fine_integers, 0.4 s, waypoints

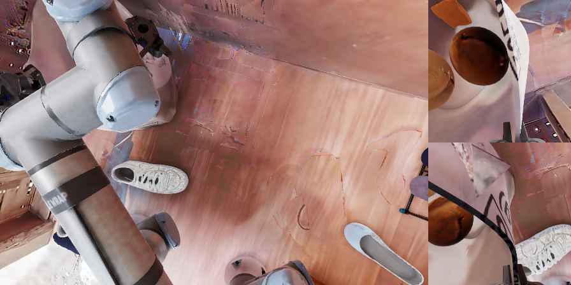R 478 234 330, -32 13 -94, -38 -92 0, 8. L 415 461 312, 3 9 -100, -93 37 0, 9. Camera 480 -43 899, -7 10 -99, 31 -94 -12
47773,23423,33038,-29680,5930,5237,825,41453,46147,31158,-17127,25361,874,890

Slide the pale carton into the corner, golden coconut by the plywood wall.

47818,24507,32606,-29712,5931,5245,39,41640,47201,30956,-17115,25329,818,39
